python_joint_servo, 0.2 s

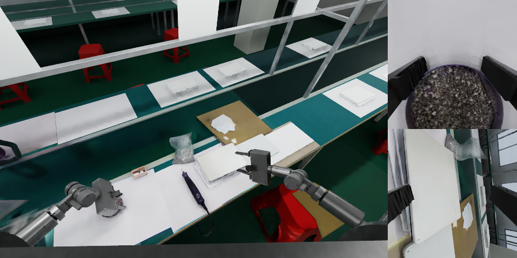R joints 108 -51 -125 -81 -115 -25 78, 580 -274 154, 54 69 -49, 55 15 82, 96. L joints 88 77 -73 -81 -20 63 36, 426 352 21, 17 -35 -92, -90 -44 0, 71. Torso joints 252. Base. Camera 60 -2 1017, 66 -3 -75, -2 -100 2
right.servo_j([1.879, -0.895, -2.177, -1.417, -2.011, -0.441, 1.362])
right.gripper.move(0.096)
left.servo_j([1.541, 1.346, -1.279, -1.406, -0.348, 1.103, 0.620])
left.gripper.move(0.071)
torso.move(0.252)
base.move(0.000, 0.000, 0.000)

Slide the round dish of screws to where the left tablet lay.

left.servo_j([1.560, 1.332, -1.289, -1.421, -0.360, 1.099, 0.628])
left.gripper.move(0.070)
